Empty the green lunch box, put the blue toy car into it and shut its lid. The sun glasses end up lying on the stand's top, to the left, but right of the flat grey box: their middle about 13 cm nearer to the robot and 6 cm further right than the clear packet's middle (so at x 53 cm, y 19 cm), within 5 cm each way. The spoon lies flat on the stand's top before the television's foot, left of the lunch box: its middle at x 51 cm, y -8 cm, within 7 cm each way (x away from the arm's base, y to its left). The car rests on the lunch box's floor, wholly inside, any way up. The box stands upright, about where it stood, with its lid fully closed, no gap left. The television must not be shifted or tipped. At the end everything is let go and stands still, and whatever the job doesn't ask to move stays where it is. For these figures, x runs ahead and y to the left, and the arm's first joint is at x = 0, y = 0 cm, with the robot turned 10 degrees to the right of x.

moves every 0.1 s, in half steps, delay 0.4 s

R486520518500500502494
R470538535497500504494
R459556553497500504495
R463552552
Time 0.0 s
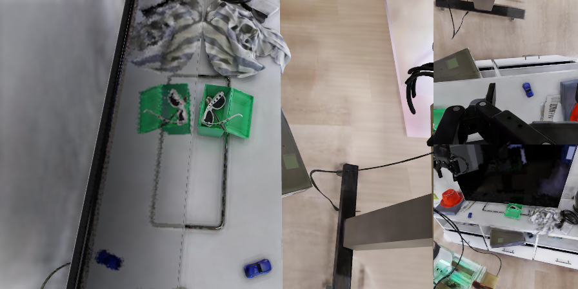C570 R572596274512598482489483402087e680513266

R459556559498498502495
R455558562497498504495
R451560570497496505495
R459548559
R459550561497496504495
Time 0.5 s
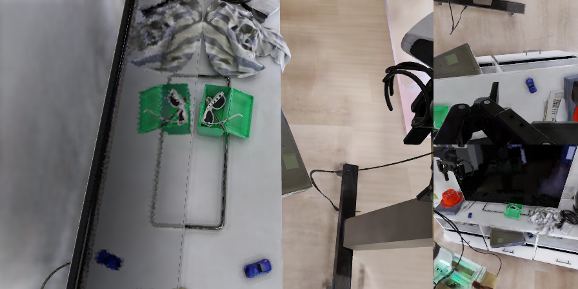C570 R568602279511597480488481402081e675511267

R453550562497498504495
R446554566497498505500
R452544555
R450548557495498505494
R446550556495498505494
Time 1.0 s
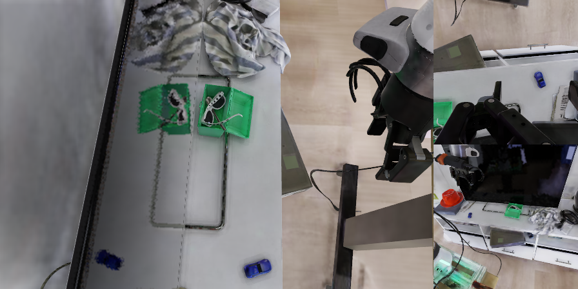C570 R561614289508597479489479403071e663509270

R440554563493498507495
R448544553493500505500
R446548556493500505495
R443552558495500505495
R438558563494498507495
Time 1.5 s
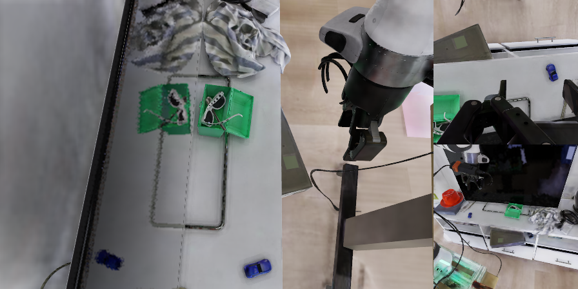C570 R554622297506597478490479403065e653508273

R448548555495498505500
R448550557495498505494
R443552560494500507494
R437558567494500509495
R448548557494500507500
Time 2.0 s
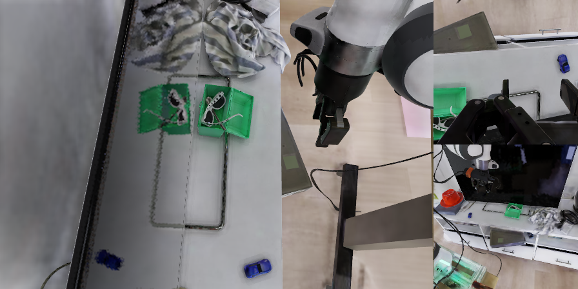C570 R547633307504597476490476403060e638510277

R447552561494498507495
R444554562494498507495
R437558567494498507495
R447550559494498507500
R445554560494498507494
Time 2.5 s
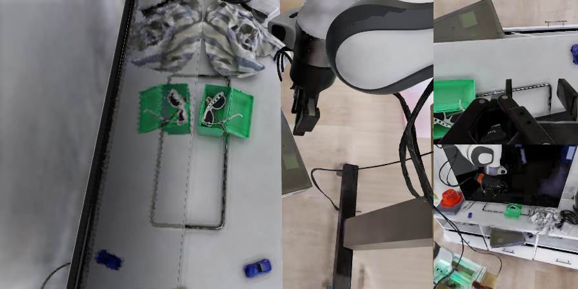C570 R540641315502596473491474404054e626513281

R440556561496500507494
R435560566496500509495
R444550556496500507500
R442554555494498507495
R439556557494498509495
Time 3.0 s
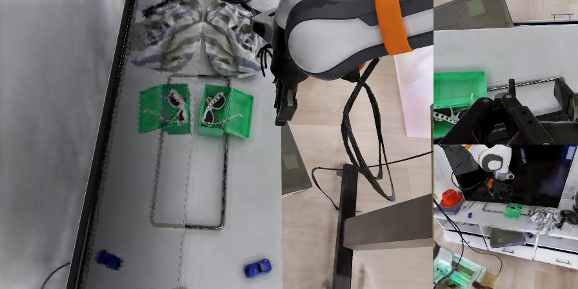C570 R534651324500596471492471405045e614520286

R435558560494498509500
R442550551494498509500
R447546548494498509494
R451540541492498509494
R454532535493500507495
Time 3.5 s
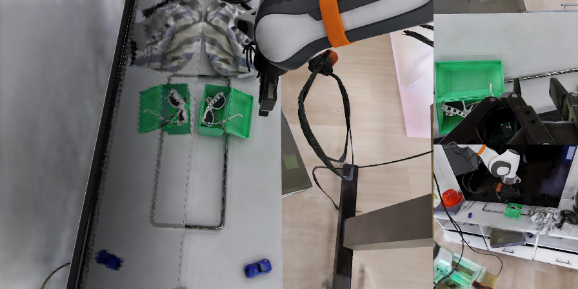C570 R526661334498595470492470405038e603529292

R459526530493500507500
R462520525493498507500
R468516518493498507500
R472512515493498507500
R475510513491498504500
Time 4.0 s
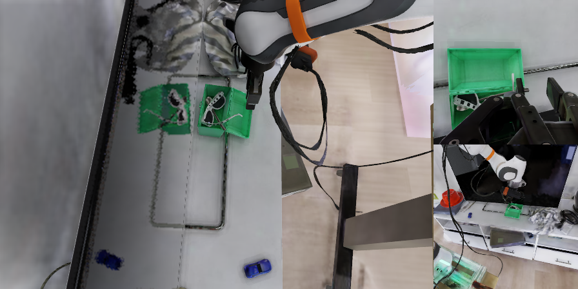C570 R520669341496595470493469405032e597536297

R475508513491498504500
R475508513491498504500
R478504510493498507500
R482502507493498507500
R485498503493498505500
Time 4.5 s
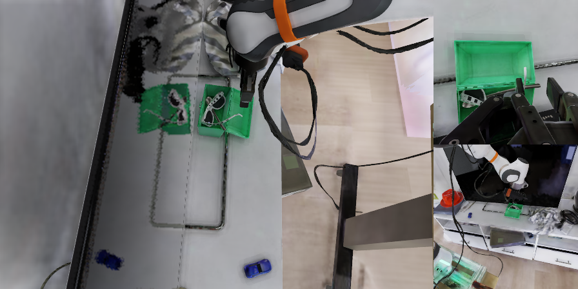C570 R517673344495595469493469405032e594541300

R485496501493498505500
R487494502493500505500
R488494500493500505500
R491494502495500503500
R494498501
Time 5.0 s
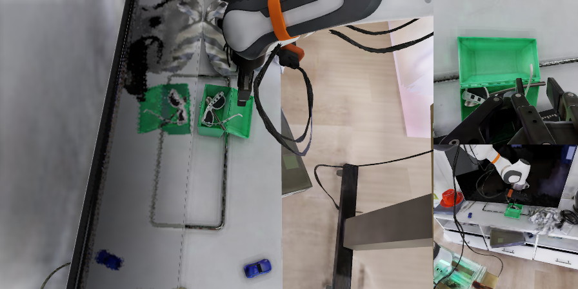C570 R516674346495595469494468405032e593543301

hold
hold
hold
hold
hold
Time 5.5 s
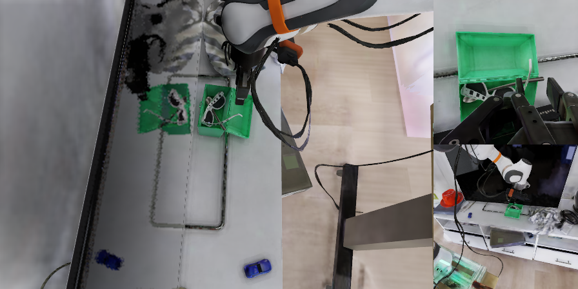C570 R514673346493594466494466406032e593544302

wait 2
R493522493499500496500
R487540485500500492500
R485546483500502492500
R485552483502502492500
R487548485502504492500
R488542487504504493500
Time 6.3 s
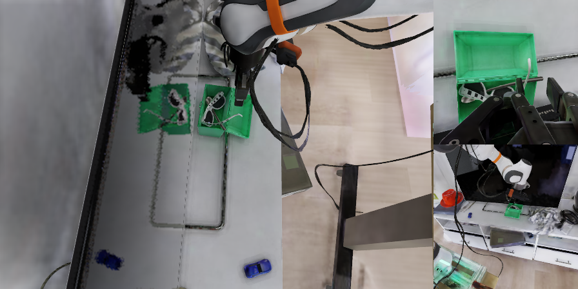C570 R514674345493594466494465406032e592545302

R487530493503506495500
R489526496505506497500
R490522498505506497500
R492522498505506497500
R490522498504506499500
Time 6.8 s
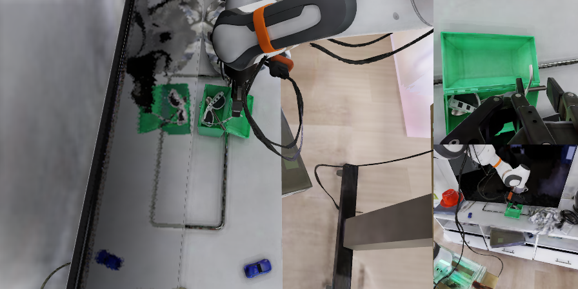C570 R513683341497593464495464407032e589550303

R491524496506506499500
R490522498506506499500
R492518500506506499500
R491512502506506499500
R491508504506506499500
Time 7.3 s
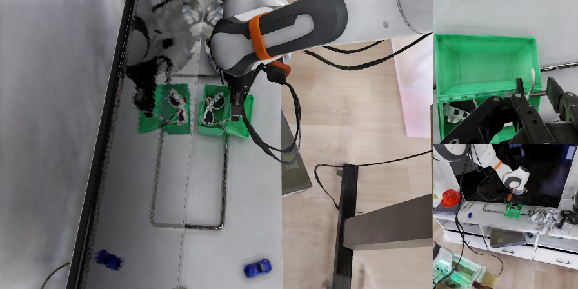C570 R512686340498593463495463407032e588553303

R491506504506506499500
R491506502506504499500
R496504501
hold
R504502503
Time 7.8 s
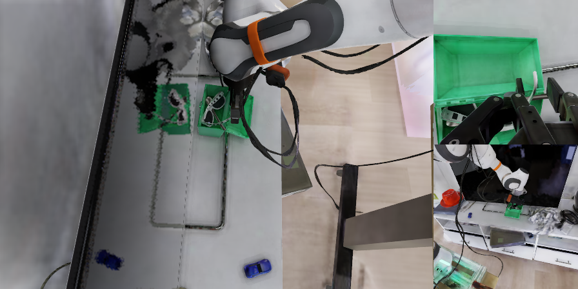C570 R512688340498593464494464407032e587554303

R507500506
R507500506
R505498503
R506498501
R504500501
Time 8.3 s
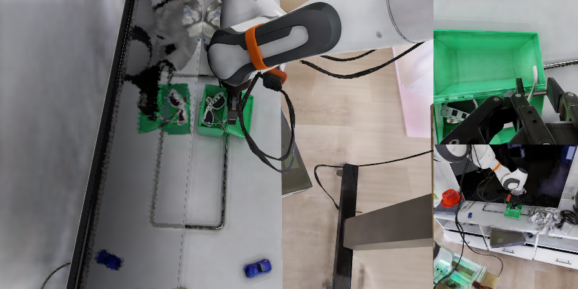C570 R511689339497594466492465406032e587554302

R504500499
R504500499
R504500499
R504500499
R504500499
R504500499
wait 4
R500498500500500500468
R500496500500500500468
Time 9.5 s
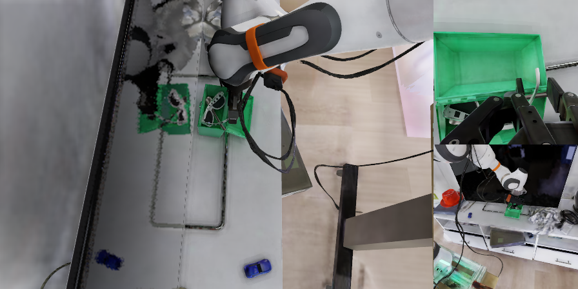C570 R511689340497594466492466406032e587554302

R500498500500500500470
R500498500500500500480
R500498500498500500490
hold
hold
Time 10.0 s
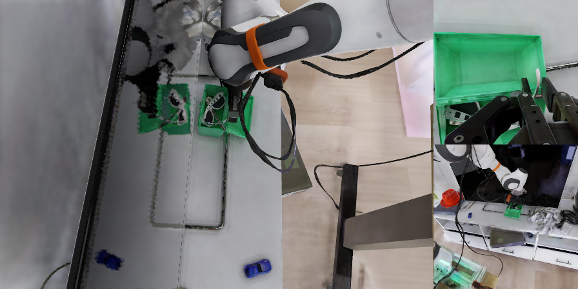C570 R511689340497594466492466406015e587554302

hold
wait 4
R505488495
R510478490
R515456489
R519436486
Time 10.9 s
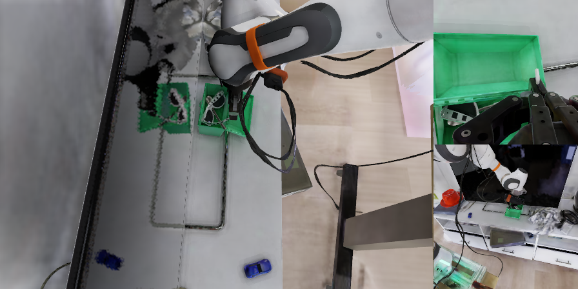C570 R511689340498594466492466406002e587554302

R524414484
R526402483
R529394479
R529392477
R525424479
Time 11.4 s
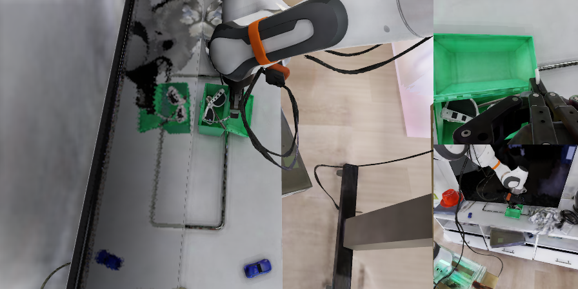C570 R512683340498594465493465407002e589550301

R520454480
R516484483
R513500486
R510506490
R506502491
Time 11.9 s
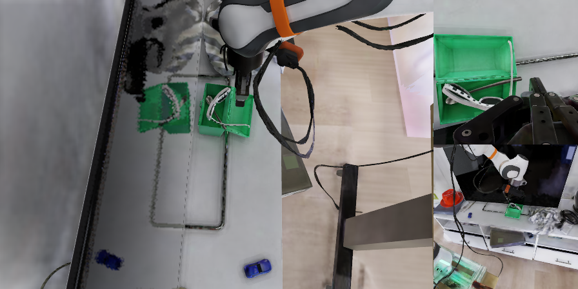C570 R515667339497594465493465407000e594540299

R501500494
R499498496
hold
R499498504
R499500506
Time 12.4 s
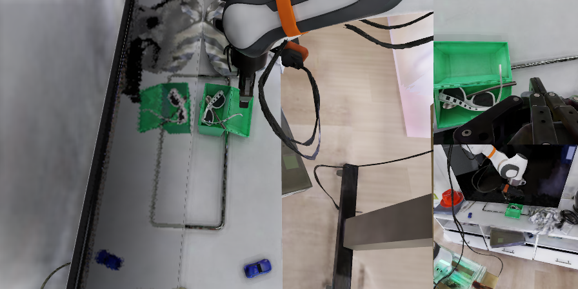C570 R517666337498593464493464407000e596538298

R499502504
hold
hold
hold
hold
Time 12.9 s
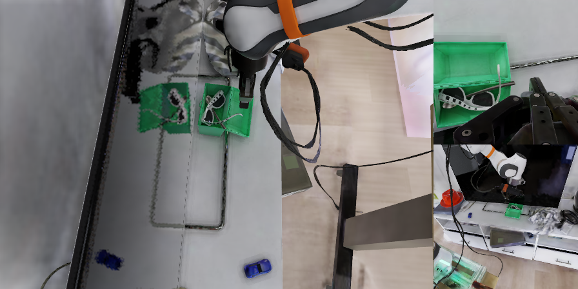C570 R517666337498594465492465407000e596537297

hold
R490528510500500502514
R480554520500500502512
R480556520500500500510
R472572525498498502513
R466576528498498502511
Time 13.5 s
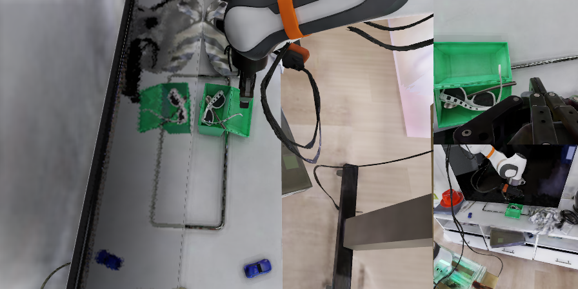C570 R517666337498594466492466406002e595538297

R464568527497498504512
R465566521497498505508
R469560514495498505500
R470554508495498505500
R472542507494498507500
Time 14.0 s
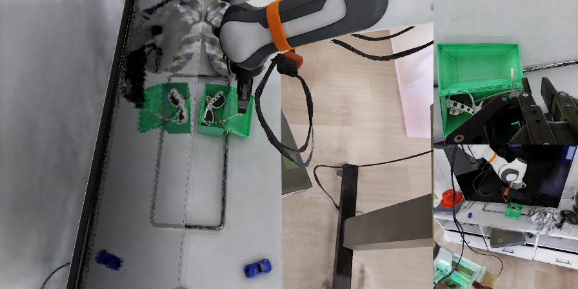C570 R516674339499595467491468406022e592542299

R475536503494498507500
R477532501494498507500
R478530499493498507500
R478530498493500507500
R478530498493500507500
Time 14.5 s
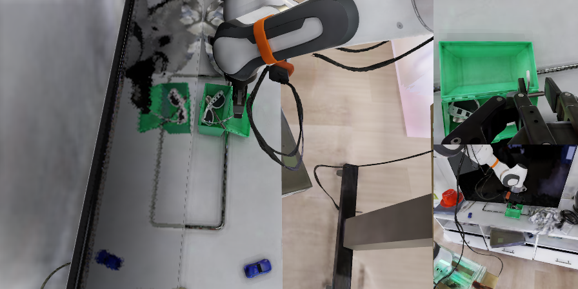C570 R514683341500595468491469405027e589549301

R480532498494500507500
R480526500494500507500
R480520500493500507500
R479514502493500507500
R479512502492500509500
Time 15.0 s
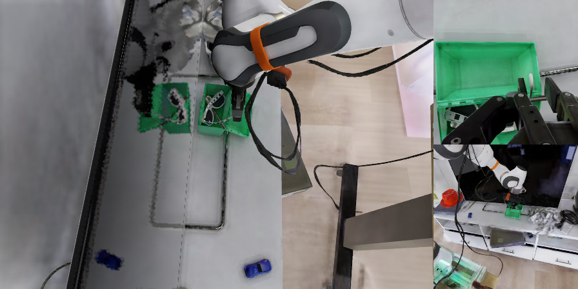C570 R514687340501595468491469405027e588551301

R479512502492500509500
R481512502493500507500
R483512503494500507500
R489508502495500503500
R494504499
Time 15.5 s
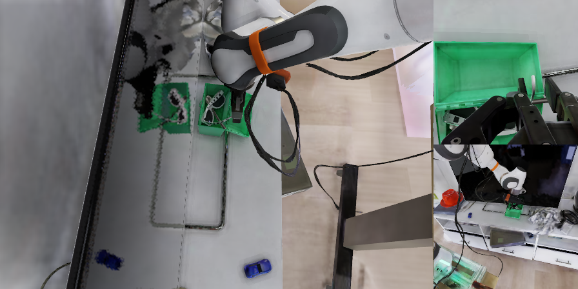C570 R514688340500595468491469405027e587552301

hold
R499496496
R503494495
R505496495
R505496497
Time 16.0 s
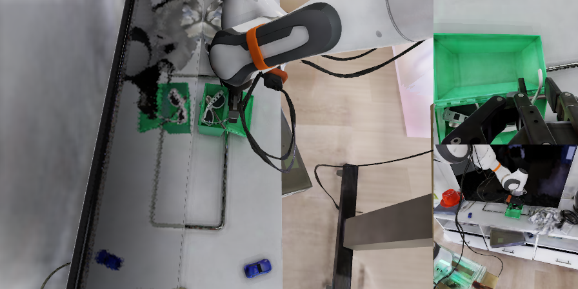C570 R511690340497594466492466406027e587554303

R505496497
R504496499
R504496501
R504496501
R504496501
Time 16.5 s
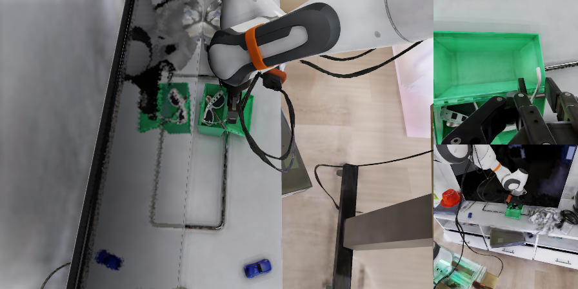C570 R511690340497594465492465407027e587555303

R504498501
R504498501
R504498501
R504498501
R502498500
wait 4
R502500498500500500473
R502500498500500500473
R502500498500500500475
R502500498500500500485
R502500498500500500495
hold
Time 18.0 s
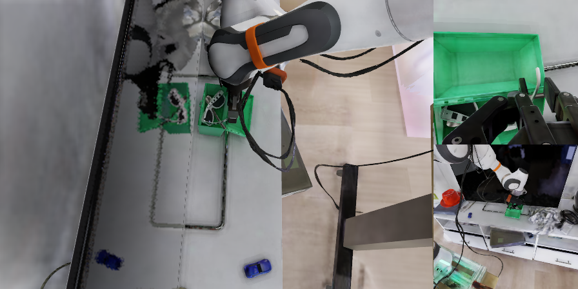C570 R511689340497594465492465407020e587555303

hold
hold
hold
hold
hold
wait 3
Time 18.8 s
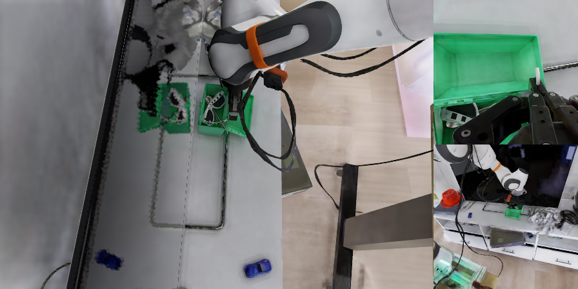C570 R511689340498594465492465407002e587554303

hold
hold
hold
hold
hold
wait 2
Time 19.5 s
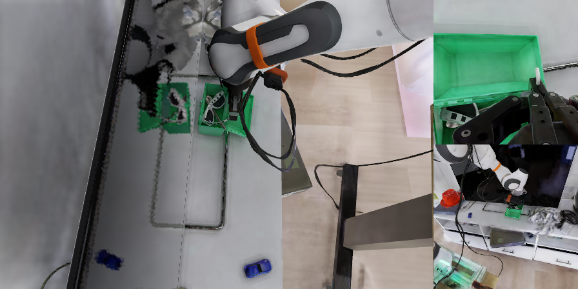C570 R511689340498594465492465407002e587554303

hold
hold
hold
hold
hold
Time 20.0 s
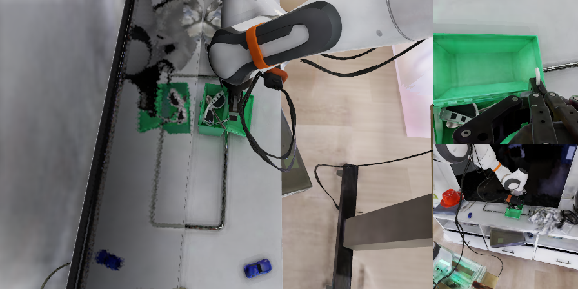C570 R511689340498594465492465407002e587554303

hold
hold
hold
hold
hold
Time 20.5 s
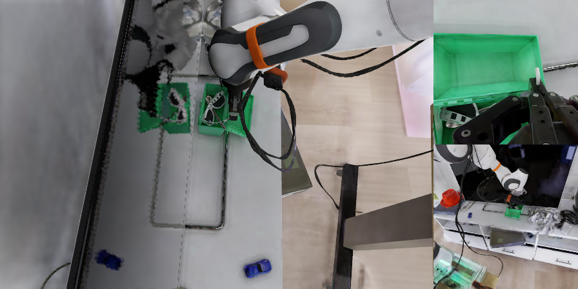C570 R511689340498594465492465407002e587554303

hold
hold
hold
hold
hold
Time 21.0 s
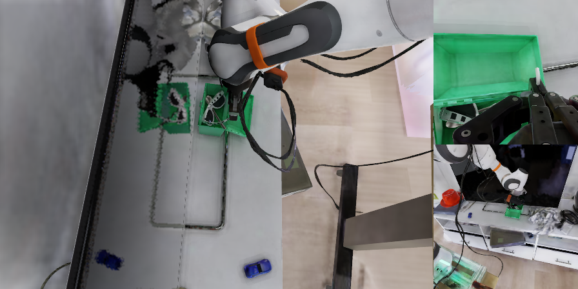C570 R511689340498594465492465407002e587554303

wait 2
R505490497
R510480492
R514468491
R514456491
R514448493
R514444493
R513456495
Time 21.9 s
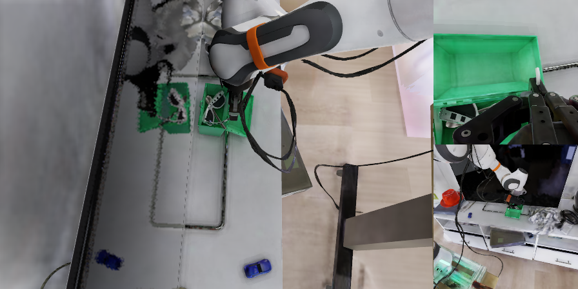C570 R512688339497594465492465407002e587553303

R513470495
R513484495
R511492496
R509494498
R506492499
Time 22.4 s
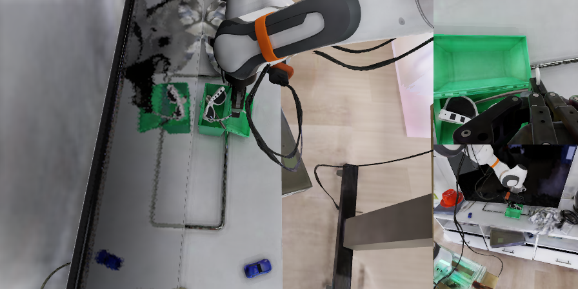C570 R513682339496594466492465406002e590548302

R504492499
R504492499
R504494499
R504496499
R504498501
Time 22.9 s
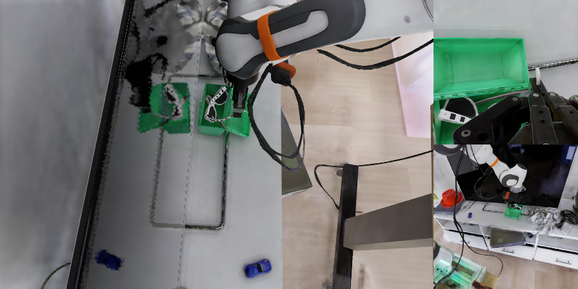C570 R513681338496594466492466406002e590547301

hold
hold
hold
hold
hold
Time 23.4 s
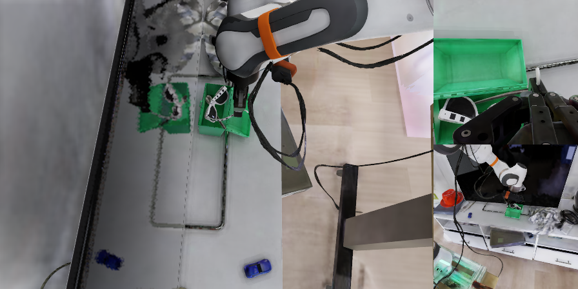C570 R514680338497594465493465407002e591546301

R500472500
R502442498
R504418493
R507406485
R516426454501492506498
R523454427501480515498
R527480420501476516498
